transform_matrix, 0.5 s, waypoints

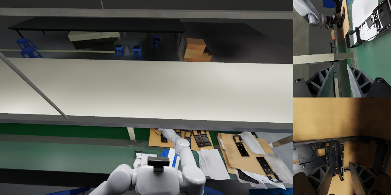R 538 -147 21, 30 -19 -94, 95 -6 31, 24. L 98 276 137, 89 -40 -21, -19 9 -98, 24. Camera -58 56 1340, 65 2 -76, 4 -100 0
right matrix: 0.120 0.948 0.296 0.538 0.979 -0.063 -0.195 -0.147 -0.166 0.313 -0.935 0.021; gripper: 0.024
left matrix: -0.408 -0.186 0.894 0.098 -0.913 0.091 -0.398 0.276 -0.007 -0.978 -0.207 0.137; gripper: 0.024

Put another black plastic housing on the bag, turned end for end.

right matrix: 0.128 0.947 0.294 0.538 0.979 -0.072 -0.192 -0.146 -0.161 0.312 -0.936 0.021; gripper: 0.000
left matrix: -0.408 -0.185 0.894 0.098 -0.913 0.092 -0.398 0.276 -0.008 -0.978 -0.207 0.137
